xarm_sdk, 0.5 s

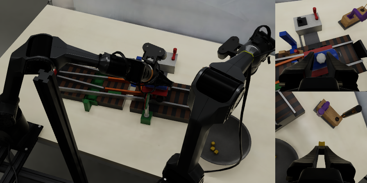R 406 -347 191, 35 10 -93, 85 -45 27, 12. L 334 -82 140, 68 -7 -73, -10 -99 -1, 27. Camera -360 -317 960, 57 25 -78, 40 -92 0
right.set_servo_cartesian([405.6, -347.0, 190.9, 164.1, -14.0, 66.1])
right.set_gripper_position(103)
left.set_servo_cartesian([334.2, -81.8, 139.8, -179.5, -43.0, -6.4])
left.set_gripper_position(230)

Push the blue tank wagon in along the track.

right.set_servo_cartesian([405.5, -347.0, 190.7, 164.1, -13.9, 66.2])
right.set_gripper_position(0)
left.set_servo_cartesian([318.9, -11.8, 139.8, -179.5, -41.2, -2.8])
left.set_gripper_position(223)
